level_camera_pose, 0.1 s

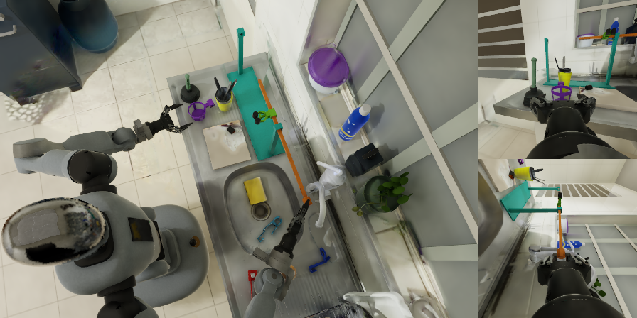R 226 1133 183, 46 0 89, 0 -100 0, 26. L -234 1383 630, 87 14 48, 48 0 -88, 101. Camera 1444, 0 96 29, 100 0 0
R557783296546500589500400500026 L442846408587514548548500412101

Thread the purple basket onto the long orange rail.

R557783296546500589500400500000 L446846409587513548548499412102
